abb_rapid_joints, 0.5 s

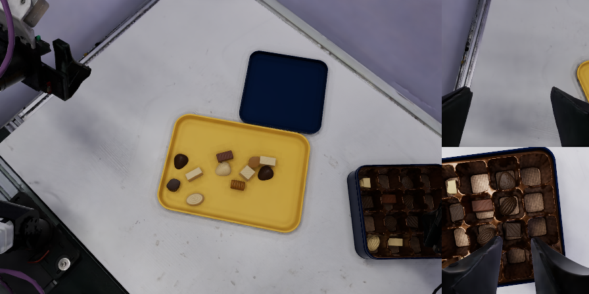R joints 1 124 104 -30 -22 -27, 545 -249 111, 59 39 -71, 57 -82 3, 31. L joints 28 58 52 -27 14 9, 293 421 223, 84 17 -51, 20 -98 0, 86. Camera 247 -6 762, 19 20 -96, 68 -73 -2
T_ROB_R: MoveAbsJ [0.5,123.8,103.5,-29.8,-22.2,-27.0], vmax, fine, tool0;
T_ROB_R: g_MoveTo 31.2;
T_ROB_L: MoveAbsJ [27.9,57.6,52.1,-26.7,14.0,8.6], vmax, fine, tool0;
T_ROB_L: g_MoveTo 86.3;

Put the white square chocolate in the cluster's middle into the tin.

T_ROB_R: MoveAbsJ [10.8,115.2,101.9,-33.2,-11.7,-15.8], vmax, fine, tool0;
T_ROB_R: g_MoveTo 36.2;
T_ROB_L: g_MoveTo 86.4;
